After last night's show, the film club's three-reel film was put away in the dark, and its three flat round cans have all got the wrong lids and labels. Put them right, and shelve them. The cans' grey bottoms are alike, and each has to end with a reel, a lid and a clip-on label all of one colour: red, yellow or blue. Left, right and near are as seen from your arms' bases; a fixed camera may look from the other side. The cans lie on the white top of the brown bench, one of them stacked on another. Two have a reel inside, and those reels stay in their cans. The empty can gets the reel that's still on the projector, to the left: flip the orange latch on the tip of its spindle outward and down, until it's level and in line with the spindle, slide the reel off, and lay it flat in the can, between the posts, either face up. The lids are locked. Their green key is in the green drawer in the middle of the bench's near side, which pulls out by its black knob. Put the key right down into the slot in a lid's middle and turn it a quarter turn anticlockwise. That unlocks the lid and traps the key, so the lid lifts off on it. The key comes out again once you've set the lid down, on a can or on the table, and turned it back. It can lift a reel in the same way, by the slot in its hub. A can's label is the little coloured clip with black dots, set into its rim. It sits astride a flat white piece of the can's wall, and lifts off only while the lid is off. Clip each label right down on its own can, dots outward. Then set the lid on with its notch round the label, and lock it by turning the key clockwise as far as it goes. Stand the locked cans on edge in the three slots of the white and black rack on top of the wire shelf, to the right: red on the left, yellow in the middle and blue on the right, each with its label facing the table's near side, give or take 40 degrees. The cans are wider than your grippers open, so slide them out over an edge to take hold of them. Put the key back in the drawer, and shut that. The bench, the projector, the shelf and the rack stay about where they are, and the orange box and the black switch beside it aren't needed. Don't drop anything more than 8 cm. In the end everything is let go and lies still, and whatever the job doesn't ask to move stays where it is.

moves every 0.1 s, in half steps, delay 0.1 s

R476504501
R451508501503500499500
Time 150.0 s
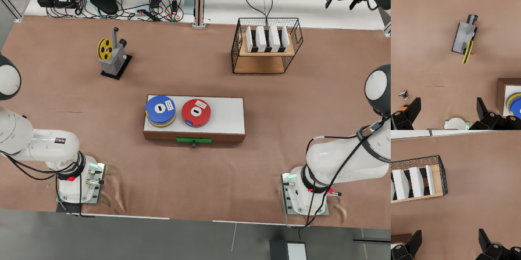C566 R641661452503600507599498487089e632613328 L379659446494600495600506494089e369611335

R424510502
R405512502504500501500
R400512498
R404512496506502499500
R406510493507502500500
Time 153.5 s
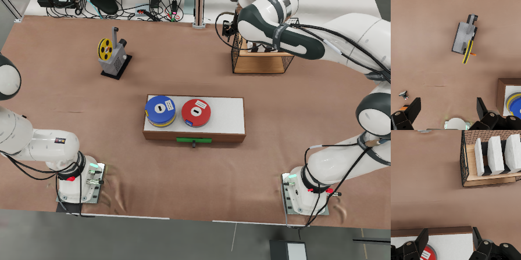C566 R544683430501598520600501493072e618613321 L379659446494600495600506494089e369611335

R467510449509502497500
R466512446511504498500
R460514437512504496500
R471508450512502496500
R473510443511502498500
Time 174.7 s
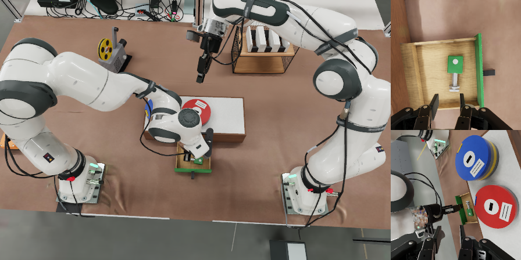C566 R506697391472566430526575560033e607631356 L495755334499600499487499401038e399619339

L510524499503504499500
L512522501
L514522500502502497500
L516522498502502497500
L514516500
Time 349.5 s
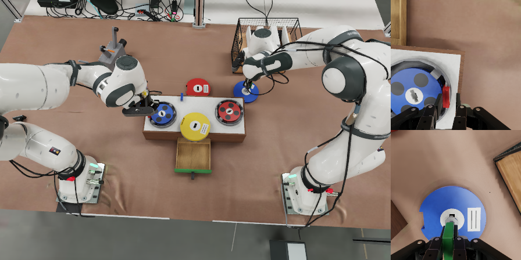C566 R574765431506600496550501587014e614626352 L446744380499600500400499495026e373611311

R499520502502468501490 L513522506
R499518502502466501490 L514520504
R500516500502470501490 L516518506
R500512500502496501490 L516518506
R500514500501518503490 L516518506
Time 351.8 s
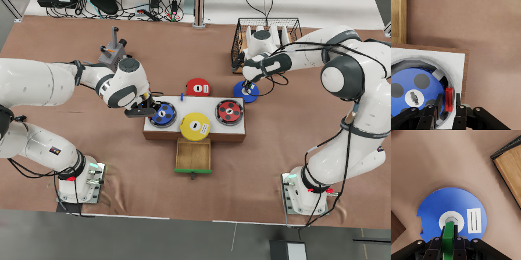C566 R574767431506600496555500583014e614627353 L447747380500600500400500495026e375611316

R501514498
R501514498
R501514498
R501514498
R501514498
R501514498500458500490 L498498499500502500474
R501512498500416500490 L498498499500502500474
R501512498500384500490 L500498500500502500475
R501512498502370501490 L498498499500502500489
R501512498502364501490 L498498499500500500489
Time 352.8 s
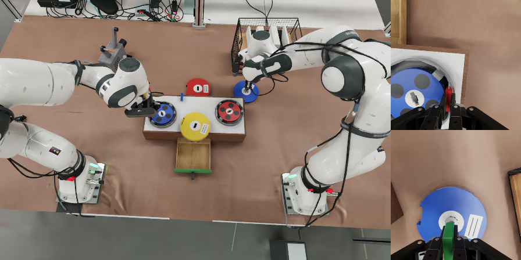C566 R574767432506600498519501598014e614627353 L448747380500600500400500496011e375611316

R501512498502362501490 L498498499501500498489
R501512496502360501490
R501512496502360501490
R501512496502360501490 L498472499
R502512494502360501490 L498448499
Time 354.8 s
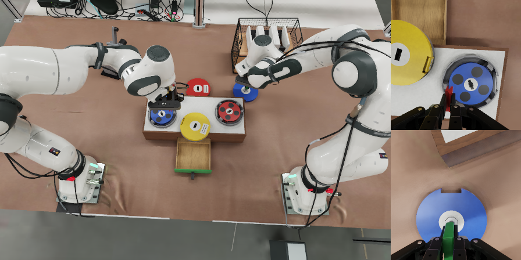C566 R573767433502600506407500537014e621626354 L475731381499600504400499499011e381611324

R501512488 L598518505491500499490
R501512488 L602520503491500499490
R502512489 L611518502491500499490
R501512488 L595520498491498499490
R501512488 L600522497491498499490
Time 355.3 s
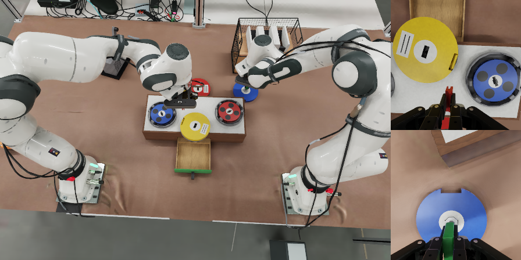C566 R573767433502600506407500536014e621626354 L490730383499600504400499500011e388614337

R501512488 L604522499493498500490
R502512489 L613522500493498500490
R501512488 L597522499493498500490
R501512488 L600526502493498500490
R501512488 L603528504493498500490
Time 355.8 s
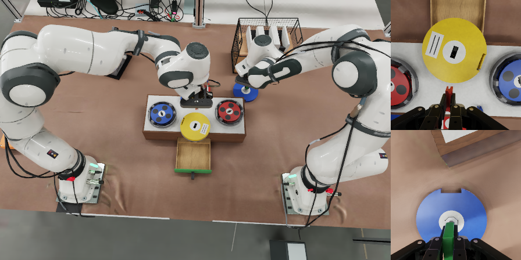C566 R573767433502600506407500536014e621626354 L505730383499600503400499501011e396620347

R501512488 L610526504493498500490
R501512488 L594526503493498500490
R501512488 L588540501493498500490
R501512488 L578548502
R501512488 L571554502
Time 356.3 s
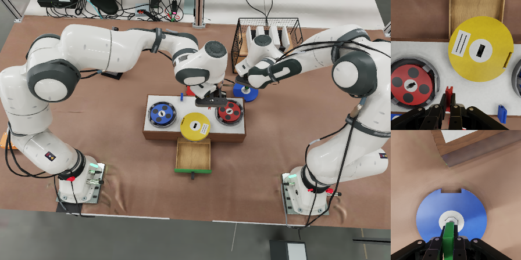C566 R573767433502600506407500536014e621626354 L519730383500600503400500501011e406628354

R501512488 L562552500
R501512488 L546552499
R501512488 L533552498
R501512488 L523550498
R501512488 L518548498
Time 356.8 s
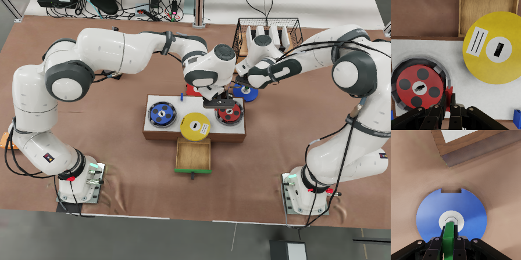C566 R573767433502600506407500536014e621626354 L526735384499600501400499501011e412634357

R501512488 L519546496
R501512488 L519546496
R501512488 L522546496
R501512488 L522542496
R501512488 L525538495
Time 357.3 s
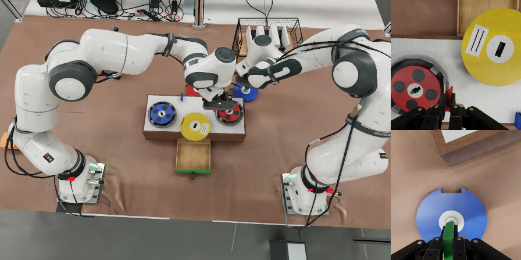C566 R573767433502600506407500536014e621626354 L525738384498600501400498501011e413635358

R501512488 L525534495
R501512488 L525530495
R501512488 L524530497
R501512488 L524530497
R501512488 L521528497
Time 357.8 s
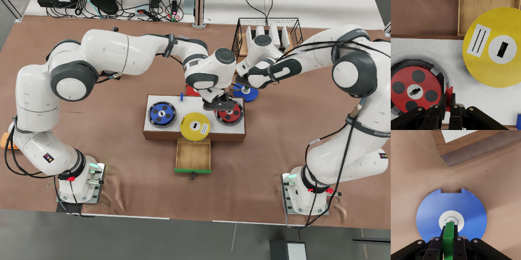C566 R573767433502600506407500536014e621626354 L526740384498600501400498501011e413636358

R501512488 L517520497
R501510488 L510510499
R501512488
R501512488 L499494502
R501510488 L496494499
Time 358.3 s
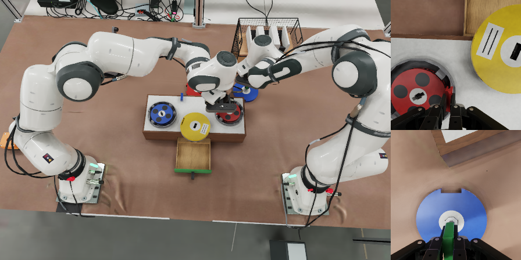C566 R573767433502600506407500536014e621626354 L529744384500600500400500500011e416639360

R501510488 L494496498
R501510488 L494496498
R501512488 L494496498
R501512488 L494496498
R501510488 L494496498
R501510488 L494496498
R501510488 L494496498
R501512488 L494496498
R501512488 L493496500
R501510488 L493498500
R501510488 L491498499
R501510488 L492500497
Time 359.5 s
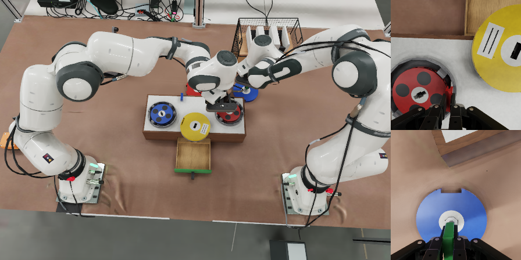C566 R573767433502600506407500536014e621626354 L529743384500600500400500500011e415638360

R501510488 L492502497
R501510488 L494502498
R501510488 L497500501
R501510488 L498500503
R501510488
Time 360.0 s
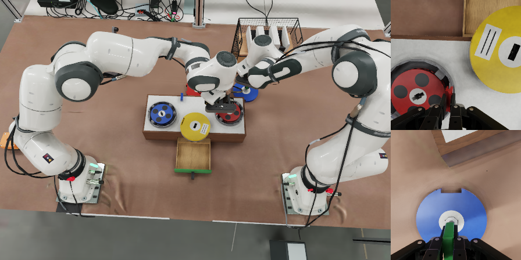C566 R573767433502600506407500536014e621626354 L528743383499600500400499500011e415638359

R501510488
R501510488
R501510488
R501510488
R501510488
R501510488
R501488491 L502502501500504500490
R500466493497498501490 L503506502
R500436493494498501490 L503506502
R501408496494500501490 L503506502
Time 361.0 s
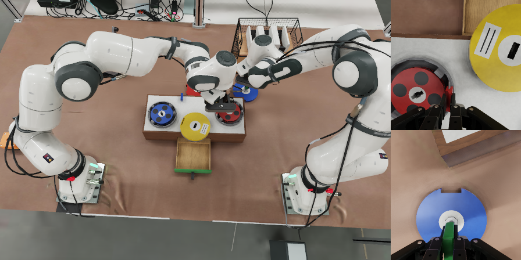C566 R573766433501600506407499536014e621626354 L528743384499600500400499500011e415638359

R501390498494502501490 L503506502
R502374497 L503506502
R504370491 L503506502
R504372486 L503506502
R508374484 L504506501
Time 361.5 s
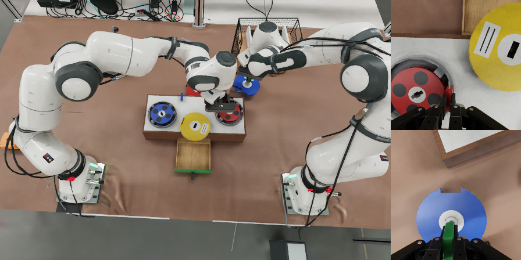C566 R573752435500600503407498537014e623622347 L528743384499600501400499501011e415638359

R512374486 L504504501
R514378486 L504504501
R533388491497502498490 L504504501
R549398494496506499490 L504502501
R560410497497506501490 L506500502
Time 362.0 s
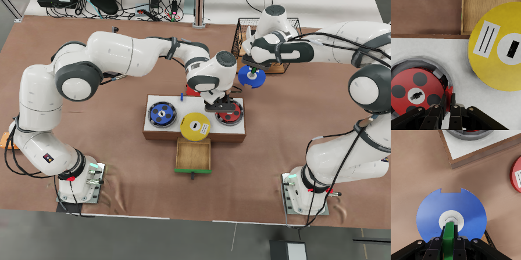C566 R576734435501600503407500538014e623617337 L528744384499600500400499502011e415638360

R574430501496508502490 L505498503
R583448502496510502490 L505498503
R581460501496510502490 L506498502
R558468495496506502490 L506500502
R546470492496506502490 L504500501
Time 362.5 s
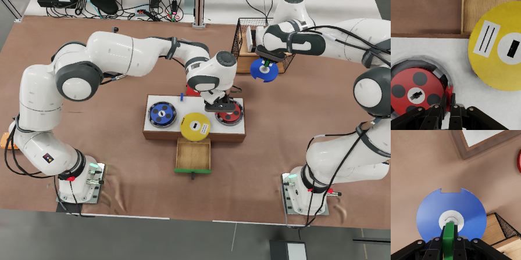C566 R591727439501600502410500543014e625615333 L528744384499600500400499502011e415638360

R537470488
R532468488496504502490
R529468488
R527468489
R521468487499502502490
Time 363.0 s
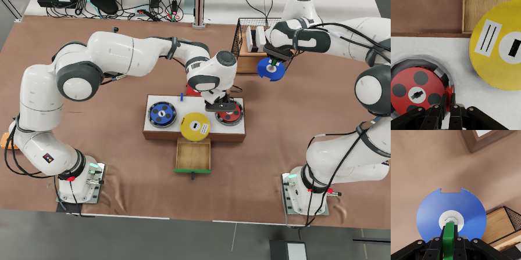C566 R599727440501600501411500546014e626615334 L528744384499600500400499502011e415639360

R518468488
R516468487499502502490
R516466487
R515466488498502503490
R509466487
